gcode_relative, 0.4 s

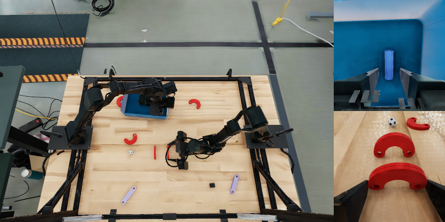R -71 -7 17, 1 87 -50, 100 -1 0, 71. L 193 58 22, 14 -2 -99, -13 -99 0, 36. Camera -289 18 1036, 40 -1 -92, -1 -100 1

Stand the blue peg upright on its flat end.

T1 G91 G1 X0.0 Y0.0 Z0.0 A0.0 B0.0 C0.0 S30.5
T2 G91 G1 X-0.3 Y0.5 Z-0.4 A0.0 B-0.3 C-0.1 S0.0
